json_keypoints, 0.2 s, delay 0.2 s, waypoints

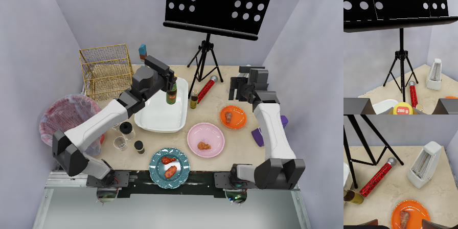R 341 -308 230, 75 1 -67, 0 -100 -1, 74. L 365 2 327, 79 -59 -16, -60 -80 -1, 30. Camera -169 -5 954, 49 1 -87, 1 -100 0
{"right": {"points": [251.9, -309.0, 309.7, 341.4, -261.1, 230.2, 341.4, -355.1, 229.2]}, "left": {"points": [270.0, 72.5, 346.5, 350.3, -18.0, 327.0, 380.0, 21.9, 327.5]}}

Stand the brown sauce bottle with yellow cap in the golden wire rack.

{"right": {"points": [251.9, -309.0, 309.5, 341.3, -261.1, 230.0, 341.3, -355.1, 229.0]}, "left": {"points": [272.8, 123.7, 395.9, 372.9, 57.0, 390.3, 382.5, 74.5, 390.0]}}
